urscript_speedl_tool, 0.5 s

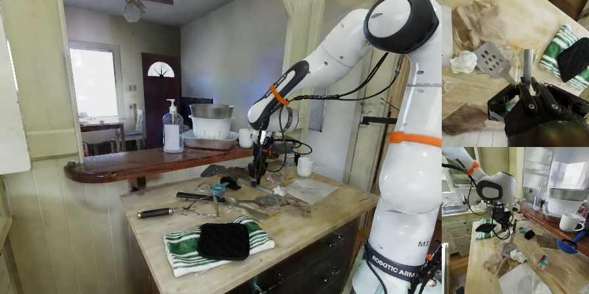R 152 374 826, -11 98 -14, -60 -18 -78, 22. Camera 488, 1 26 97, 100 -3 0

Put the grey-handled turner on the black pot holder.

speedl(in_tool([0.005, 0.010, 0.002, 0.00, 0.01, -0.06]), a=5)
rq_move(255)
